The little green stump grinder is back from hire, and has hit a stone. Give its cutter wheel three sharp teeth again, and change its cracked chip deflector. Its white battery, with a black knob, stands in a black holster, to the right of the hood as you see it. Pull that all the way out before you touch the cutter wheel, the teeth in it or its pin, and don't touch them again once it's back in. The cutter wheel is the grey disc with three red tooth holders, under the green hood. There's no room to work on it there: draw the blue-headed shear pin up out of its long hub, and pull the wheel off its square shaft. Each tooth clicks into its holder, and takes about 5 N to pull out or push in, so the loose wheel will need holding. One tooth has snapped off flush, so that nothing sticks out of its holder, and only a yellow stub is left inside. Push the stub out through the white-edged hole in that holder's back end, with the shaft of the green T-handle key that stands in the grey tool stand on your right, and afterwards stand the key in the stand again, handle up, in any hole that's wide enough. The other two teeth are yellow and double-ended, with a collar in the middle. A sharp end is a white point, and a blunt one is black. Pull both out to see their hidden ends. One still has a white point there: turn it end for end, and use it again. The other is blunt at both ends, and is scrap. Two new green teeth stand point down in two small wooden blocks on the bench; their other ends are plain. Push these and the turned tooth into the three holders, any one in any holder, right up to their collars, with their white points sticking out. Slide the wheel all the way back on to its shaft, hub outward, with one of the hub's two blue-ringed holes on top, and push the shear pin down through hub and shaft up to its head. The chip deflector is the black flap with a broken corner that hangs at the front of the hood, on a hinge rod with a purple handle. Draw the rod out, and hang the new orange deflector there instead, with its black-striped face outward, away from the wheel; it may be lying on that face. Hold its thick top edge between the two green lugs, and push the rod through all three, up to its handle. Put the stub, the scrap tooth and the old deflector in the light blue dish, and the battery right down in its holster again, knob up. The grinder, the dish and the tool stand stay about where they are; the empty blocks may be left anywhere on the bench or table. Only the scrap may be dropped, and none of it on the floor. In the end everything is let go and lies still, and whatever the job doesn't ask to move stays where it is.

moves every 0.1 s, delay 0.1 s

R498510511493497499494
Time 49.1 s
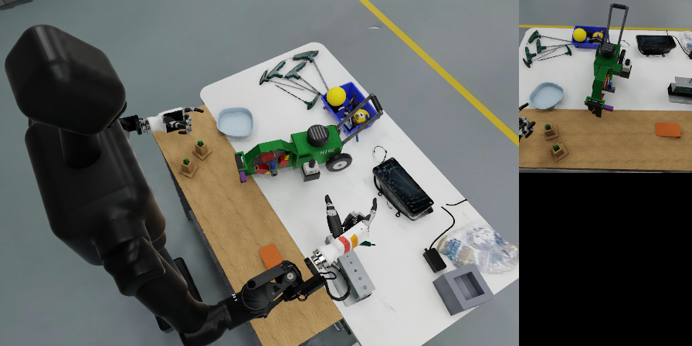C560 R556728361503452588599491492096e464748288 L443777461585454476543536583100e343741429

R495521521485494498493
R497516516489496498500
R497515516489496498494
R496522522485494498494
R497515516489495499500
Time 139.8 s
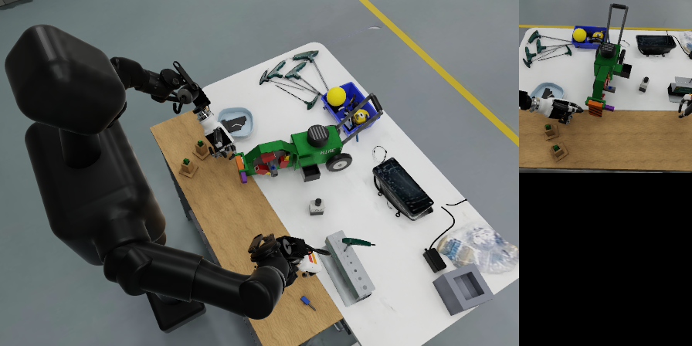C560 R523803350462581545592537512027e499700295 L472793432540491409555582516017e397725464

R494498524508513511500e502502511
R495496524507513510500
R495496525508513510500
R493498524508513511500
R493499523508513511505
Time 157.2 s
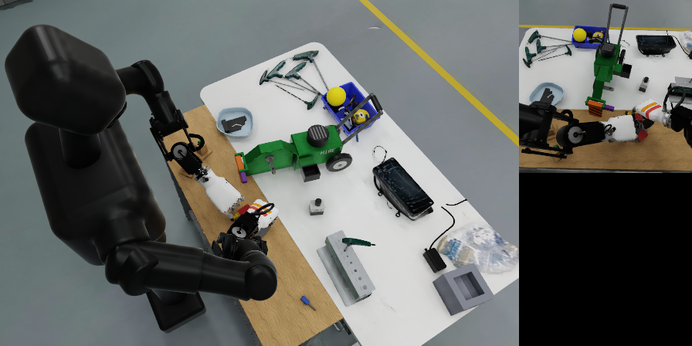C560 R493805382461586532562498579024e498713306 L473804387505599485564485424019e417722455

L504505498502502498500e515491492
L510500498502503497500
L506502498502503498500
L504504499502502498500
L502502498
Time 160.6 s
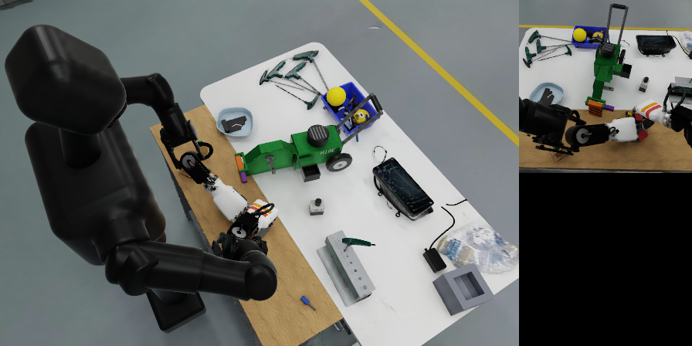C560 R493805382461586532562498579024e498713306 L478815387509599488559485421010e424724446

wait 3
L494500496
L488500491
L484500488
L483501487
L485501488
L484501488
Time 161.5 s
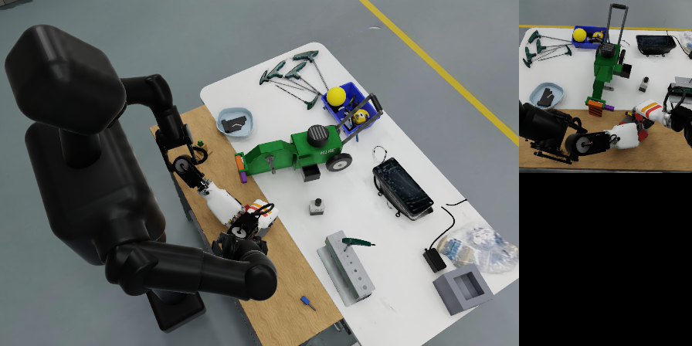C560 R493805382461586532562499579024e498713306 L473815382509599489559485421010e424725446

L486496489
L488492491
L494485499498501501495
L498480506496501502495
L501476517491500503495
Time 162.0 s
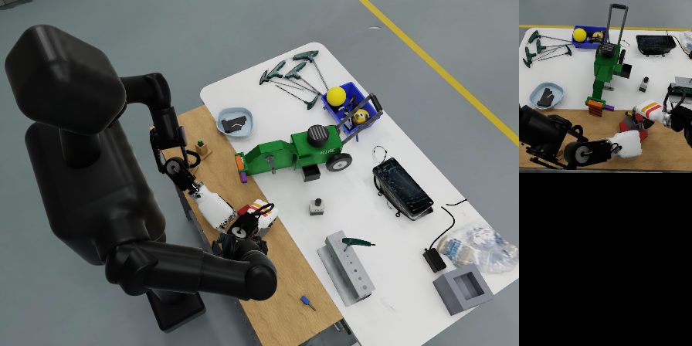C560 R493805382461586532562499579024e498713306 L467811379507599486559484420010e423724448

L499474523486500505495
L500474529484499505495
L501474529484499505495
L501475530485500505495
L501475529485500505495
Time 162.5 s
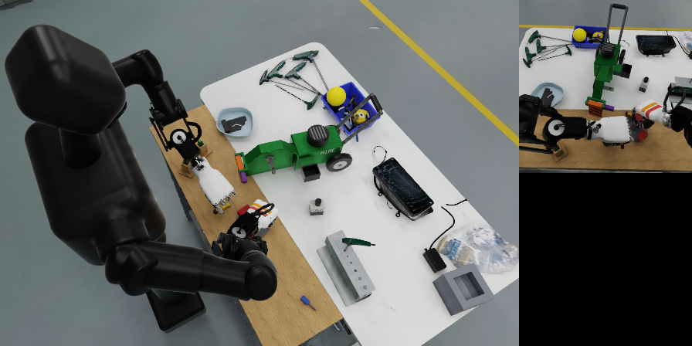C560 R493805382461586532562499579024e498713306 L466798387497591459559468426010e416715460

L502486520492499503495e483498512
L502497510e489502506
L497503503
L498502501
hold
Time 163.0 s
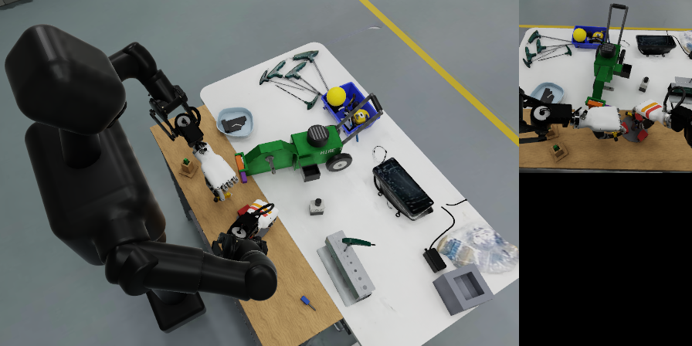C560 R493805382461586532562499579024e498713306 L466792393494586449561463430010e410713464

hold
R500499501500492500490
R500497501500485500490
R501497500500482499490
R501497501501482499490 Le491507502
R502497503501482500490 Le489509502
R503497503501482499490 L497502501
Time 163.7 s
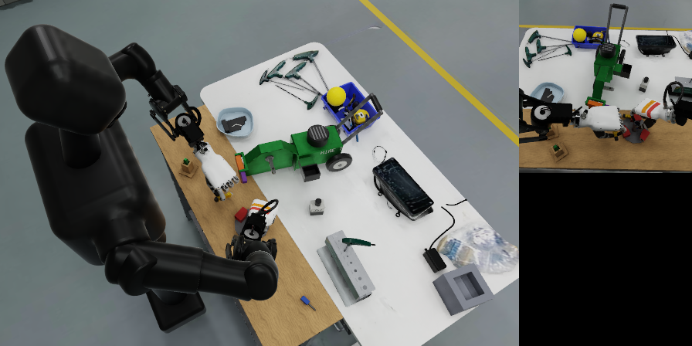C560 R492805381453586520539500592024e499710305 L466792393494586450561463430010e409714464

R502497504501482499490
R501497504501481499490 L502498500
R501497504501481499490
R501497505501481499490 Le491508501
R501499505502481499490e498507510 Le491508501
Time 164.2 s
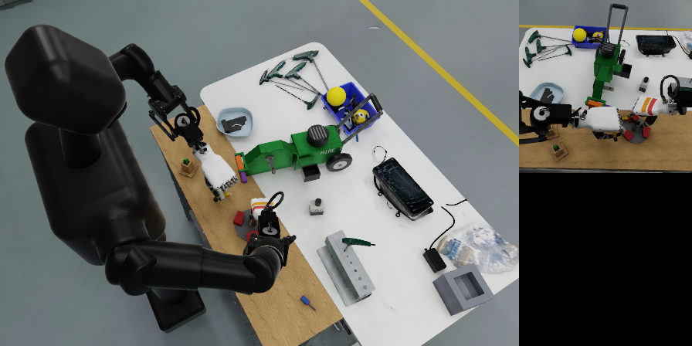C560 R492805381449586502504500600024e499709309 L467792393495586450560462430010e408715465

R501501505502482499490e497510512 L497503500
R501501504501490500490
R502500504501497499490 L502498500
R501500503500499499522 L502498500
R501500502500500499522
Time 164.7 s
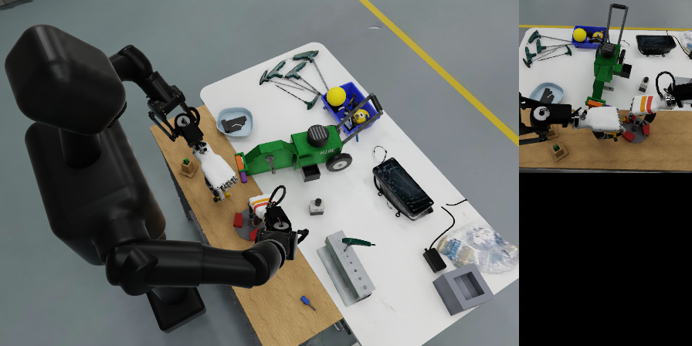C560 R492805381449586495488499599024e498710312 L466793393494586449561463430010e406717465

R501500502501500499516
R499498503502499499505
R500498503
R500498503
R500498502
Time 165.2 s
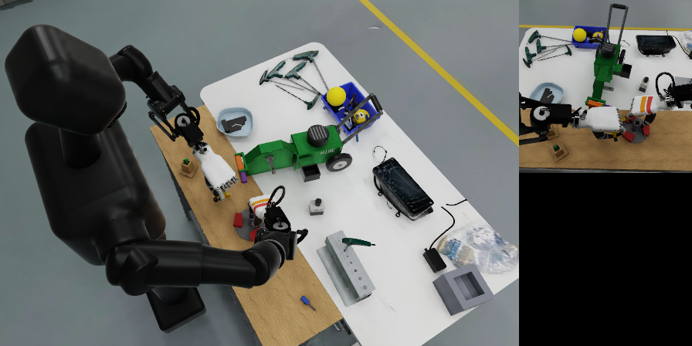C560 R492806381450586495488499599033e498710312 L466793393494586449561463430010e406717465

R506490502 L503490500493497503496
R511482502 L505479499486495507496
R514478502 L507476502484494508496
R513478502 L507477502484494508496e489507502
R508487501 L507479502484494508496e489509500
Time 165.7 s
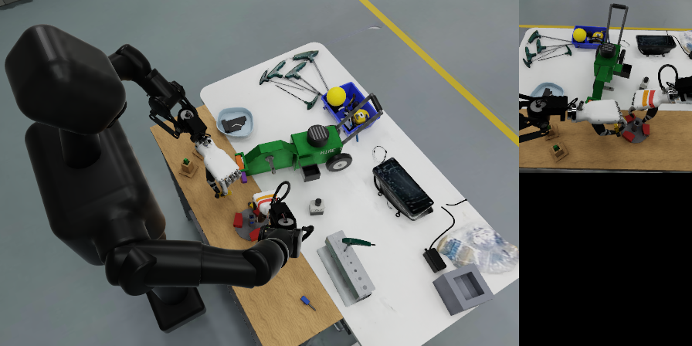C560 R497798382450587495488499599033e499707311 L470782393491572431570455444010e404717466

R503495500 L503483501483494509496
L505482501484494509496
L506482501484494509496
L506482501483494509496
L505483500483494509496
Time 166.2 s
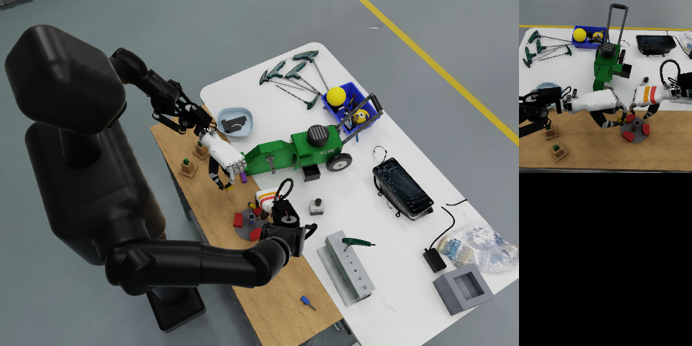C560 R498797382450587495488498599033e500705311 L472772393490548413581453465010e400721465

L505484499483494508496
L506484498483494508496
L506485498483495509496
L505485498483495509496
L506486498483494509496e489516493
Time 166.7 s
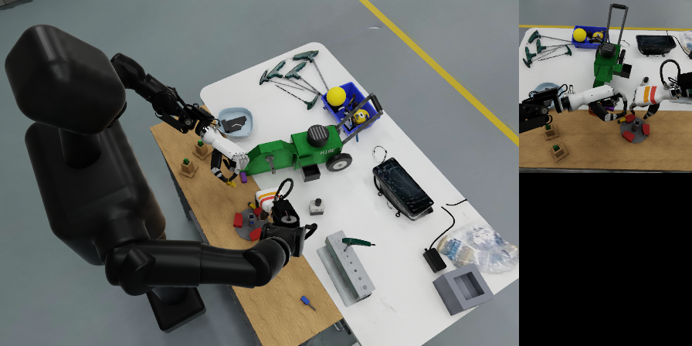C560 R497797382450587495488498599033e500705311 L475763393495518402591459488010e398725464

L505486498483494508496e487518492
L503490497483495509496
L504489497483495509496
L506488497482494509496
L505489497482494509496e488518488
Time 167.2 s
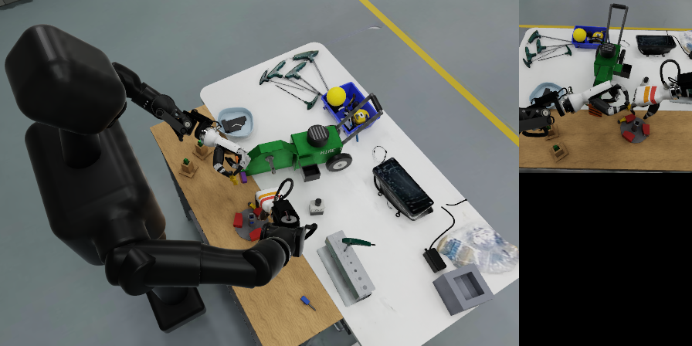C560 R497797382450587495488498599033e500705311 L479755393505487401596473509010e393731461

L505490497483495509496e486519486
L504492495482495510496
L504492495482495509496
L504491496483495508496
L503495497490497505496
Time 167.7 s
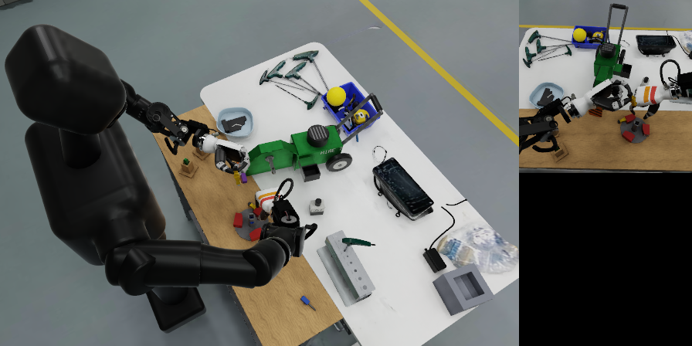C560 R497797382450587495488498599033e500705311 L482750393519459411597493524010e388738455

L503496498491497504496e491512487
L505495499489496505496e490514485
L501498495488497506496
L501498497493498504496
L503497498493498504496
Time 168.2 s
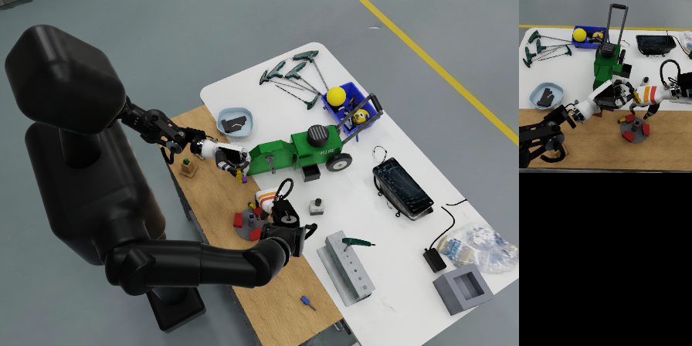C560 R497797382450587495488498599033e500705311 L484747392528447420595506530010e385743450

L504496499490497505496
L504496498489497505496
L503497498492498503496e494509488
L501498498497499501496e496506491
L499501497
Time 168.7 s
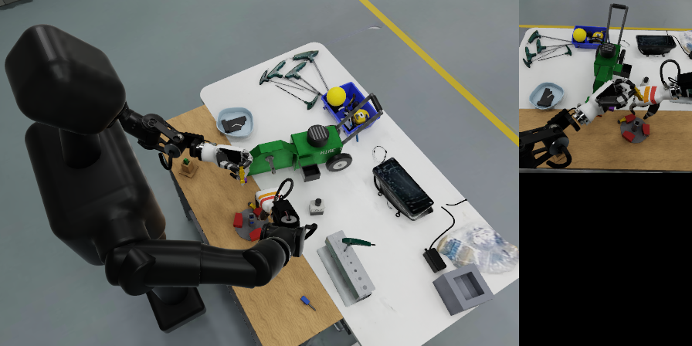C560 R497797382450587495488498599033e500705310 L486746392535439429593516533010e383746447

hold
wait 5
R502493494503505506500
R504486488506511511500
R506484485507514512500
R504483485507514512500
